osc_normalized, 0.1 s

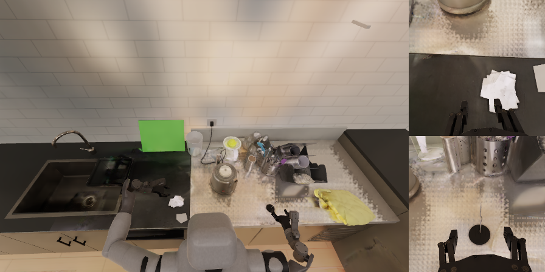R 305 -460 135, 93 -3 -37, -3 -100 1, 72. L 470 269 101, 17 -73 -66, -98 -17 -7, 42. Camera -90 47 1247, 69 -3 -72, -3 -100 2

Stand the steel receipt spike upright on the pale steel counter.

[-0.006, 0.007, -0.012, -0.005, 0.012, 0.009, -1.00, -0.002, -0.001, -0.035, 0.033, 0.013, -0.063, -0.02]
